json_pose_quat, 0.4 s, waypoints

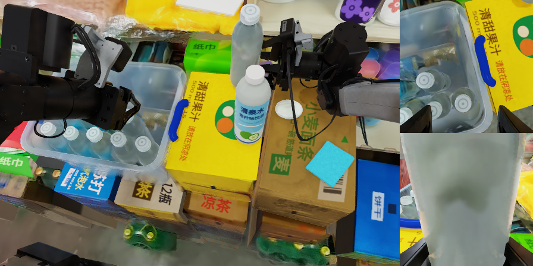R 487 49 109, -1 100 2, 100 1 6, 50. L 305 263 181, 54 -15 -83, -27 -96 1, 55. Camera 63 30 590, 43 17 -89, 19 -98 -10
{"right": {"position": [0.487, 0.049, 0.109], "rotation": [0.492, -0.477, -0.511, -0.519], "gripper": 0.050}, "left": {"position": [0.305, 0.263, 0.181], "rotation": [0.042, 0.948, -0.127, 0.289], "gripper": 0.055}}

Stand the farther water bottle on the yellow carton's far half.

{"right": {"position": [0.485, 0.043, 0.070], "rotation": [0.501, -0.506, -0.499, -0.494], "gripper": 0.009}, "left": {"position": [0.286, 0.271, 0.123], "rotation": [0.030, 0.956, -0.088, 0.278], "gripper": 0.056}}
